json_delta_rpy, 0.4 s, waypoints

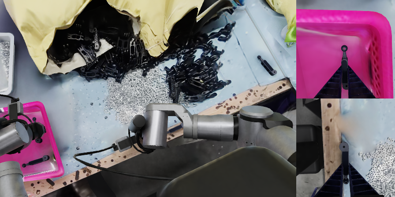R 256 27 25, 0 26 -97, 100 -1 0, 14. L 442 366 45, 26 -4 -97, -18 -98 -1, 13. Camera 185 28 1095, 18 -8 -98, -42 -91 0

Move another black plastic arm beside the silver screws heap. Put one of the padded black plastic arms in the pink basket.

{"right": {"position": {"x": -2.6, "y": 4.0, "z": -3.9}, "rotation": {"roll": 0.3, "pitch": 0.5, "yaw": 0.3}, "grip": 0.26}, "left": {"position": {"x": -1.1, "y": 0.0, "z": -4.7}, "rotation": {"roll": -0.3, "pitch": 0.2, "yaw": 0.7}, "grip": 0.26}}
